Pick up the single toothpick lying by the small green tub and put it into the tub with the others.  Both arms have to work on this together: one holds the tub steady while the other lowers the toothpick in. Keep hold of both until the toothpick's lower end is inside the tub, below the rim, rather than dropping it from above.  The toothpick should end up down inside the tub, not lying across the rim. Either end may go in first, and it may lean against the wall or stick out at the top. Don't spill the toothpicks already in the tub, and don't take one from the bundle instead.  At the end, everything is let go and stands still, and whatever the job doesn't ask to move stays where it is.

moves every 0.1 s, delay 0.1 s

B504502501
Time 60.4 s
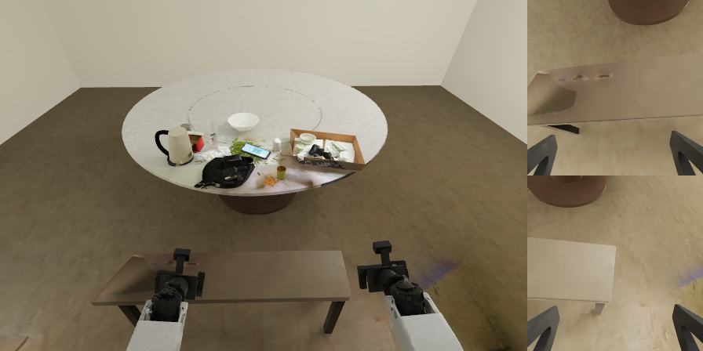C540 R585685363505561579599486505089e581655212 L436691358489565575599515501089e450656209 E500540

R501503499 L498500500 B509503500
R501503499 L497500501 B514505499
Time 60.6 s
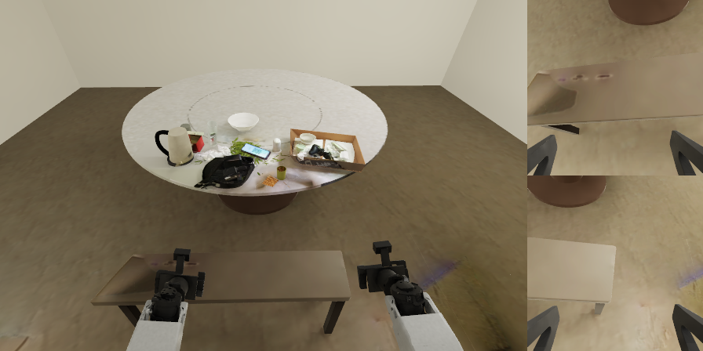C540 R585685363505561579599486505089e581655212 L436691358489565575599515501089e450656209 E500540

R500502499 L498500501 B517506499
L498500501 B518507499
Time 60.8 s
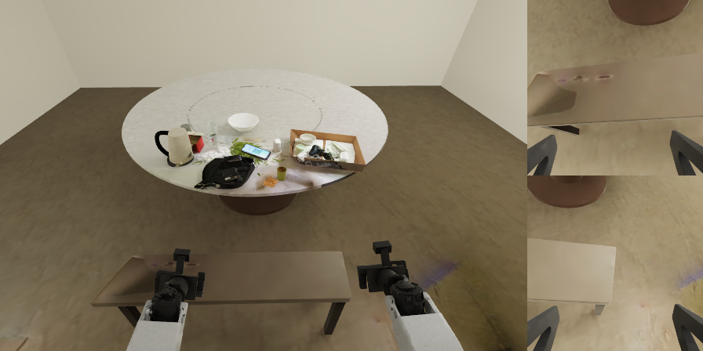C540 R585685363505561579599486505089e581655212 L436691358489565575599515501089e450656209 E500540

B519507499
B519507499
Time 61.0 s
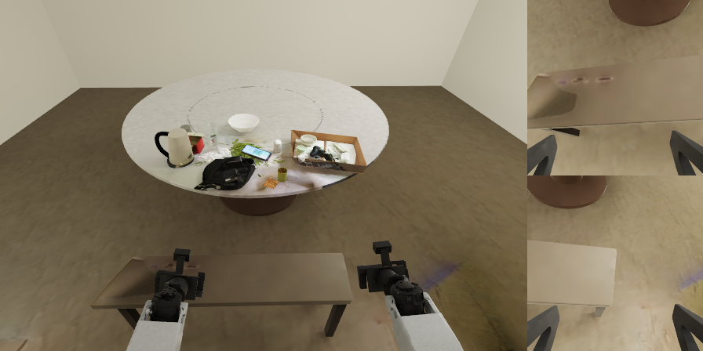C540 R585685363505561579599486505089e581655212 L436691358489565575599515501089e450656209 E500540

B519507498
B519508498
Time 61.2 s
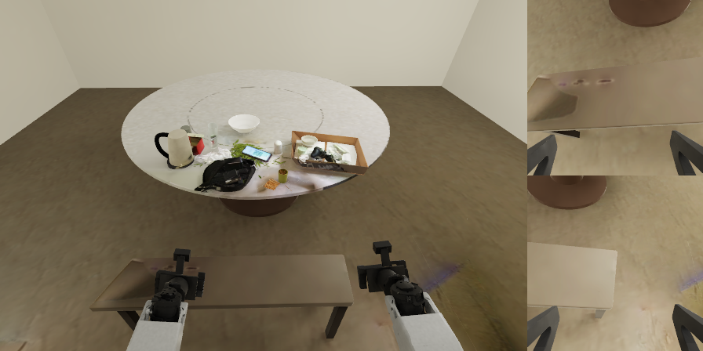C540 R585685363505561579599486505089e581655212 L436691358489565575599515501089e450656209 E500540

B518508498
B518508499
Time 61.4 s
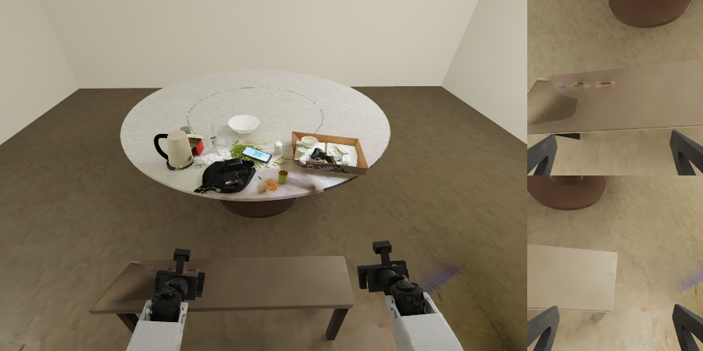C540 R585685363505561579599486505089e581655212 L436691358489565575599515501089e450656209 E500540

B518507499
B518507499
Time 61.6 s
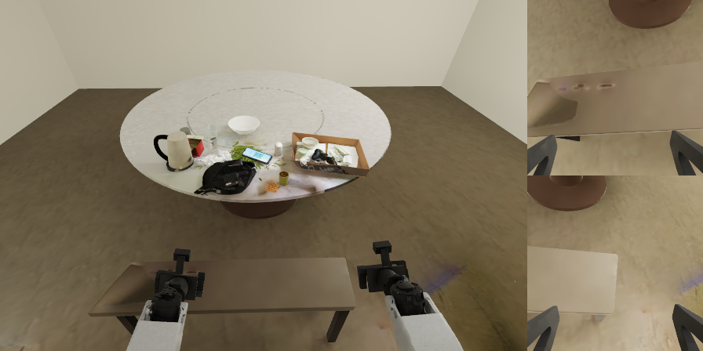C540 R585685363505561579599486505089e581655212 L436691358489565575599515501089e450656209 E500540

B518507498
B519507498
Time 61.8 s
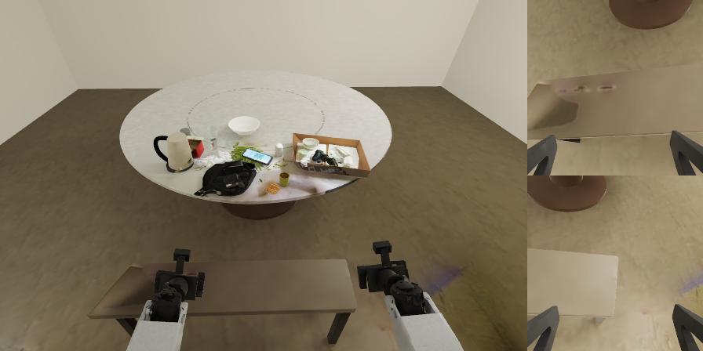C540 R585685363505561579599486505089e581655212 L436692358489565575599515501089e450656209 E500540

B519508498
B519508499
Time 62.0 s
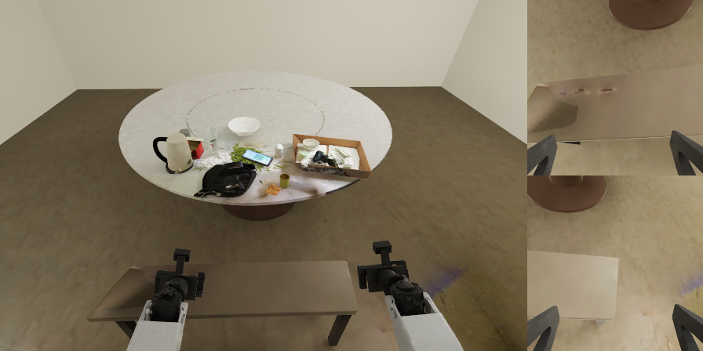C540 R585685363505561579599486505089e581655212 L436692358489565575599515501089e450656209 E500540

B519508499
B518507499
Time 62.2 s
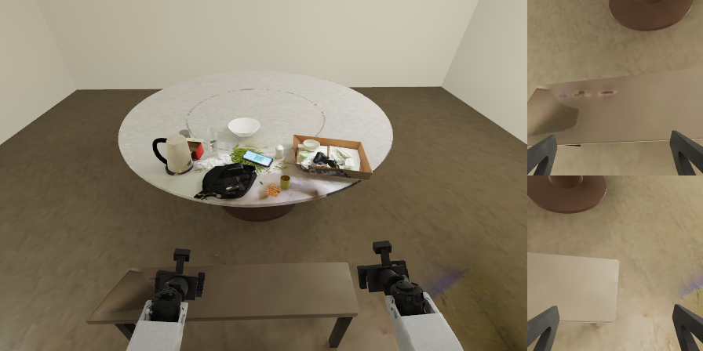C540 R585685363505561579599486505089e581655212 L436692358489565575599515501089e450656209 E500540

B518507498
B518507498
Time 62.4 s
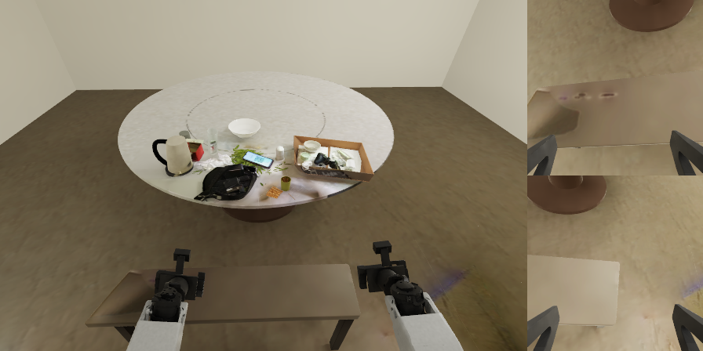C540 R585685363505561579599486505089e581655212 L436692358489565575599515501089e450656209 E500540

B518507498
B519508499
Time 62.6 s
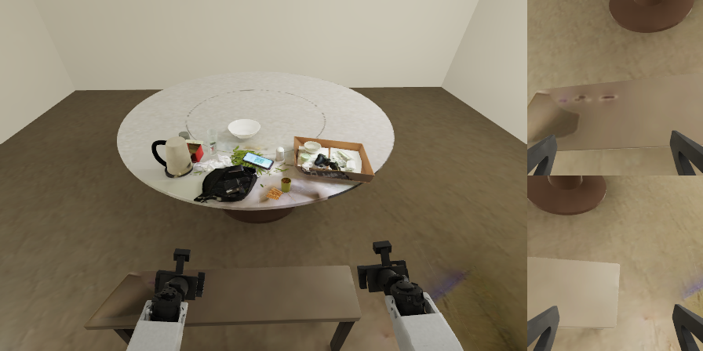C540 R585685363505561579599486505089e581655212 L436692358489565575599515501089e450656209 E500540

B519508499
B519508498
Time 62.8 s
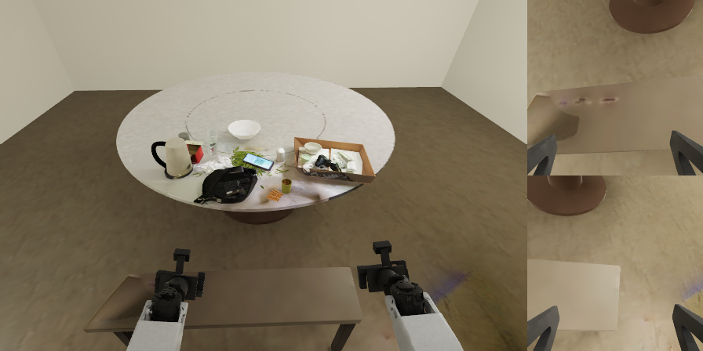C540 R585685363505561579599486505089e581655212 L436692358489565575599515501089e450656209 E500540

B519507498
B518507498
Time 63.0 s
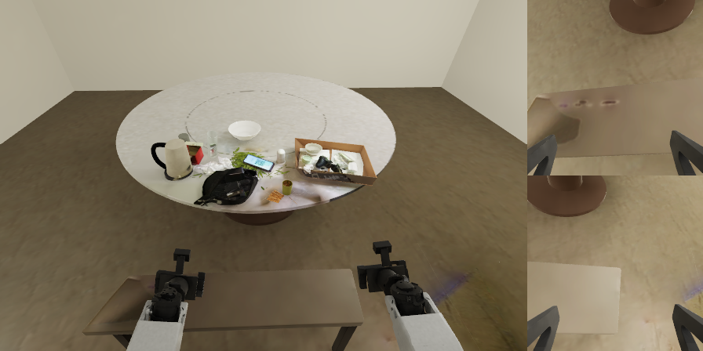C540 R585685363505561579599486505089e581655212 L436692358489565575599515501089e450656209 E500540

B518507499
B518507499
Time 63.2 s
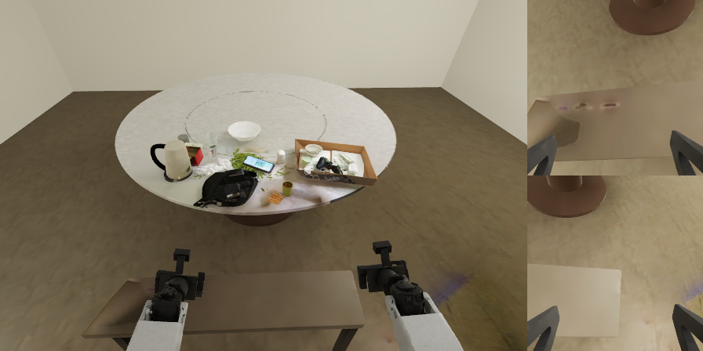C540 R585685363505561579599486505089e581655212 L436692358489565575599515501089e450656209 E500540

B518507498
B518508498
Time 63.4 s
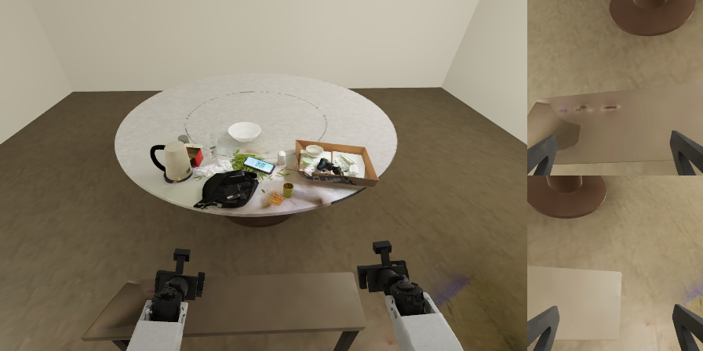C540 R585685363505561579599486505089e581655212 L436692358489565575599515501089e450656209 E500540

B518508498
B519508499
